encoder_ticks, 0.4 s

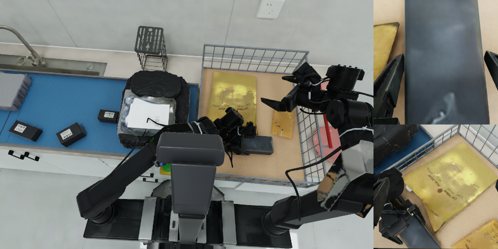R joints -8 85 -88 38 46 -35, 357 -255 350, 58 64 -50, 74 -67 -1, 106. L joints -59 151 -125 16 -20 29, 273 -226 70, -3 -76 -65, -100 3 1, 81. Camera -41 2 936, 41 3 -91, 6 -100 0
1960,3012,1045,2481,2566,1652,106,1379,3768,628,2232,1826,2379,81

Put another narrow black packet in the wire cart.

1960,3012,1045,2481,2566,1652,106,1415,3619,681,2320,1854,2337,81
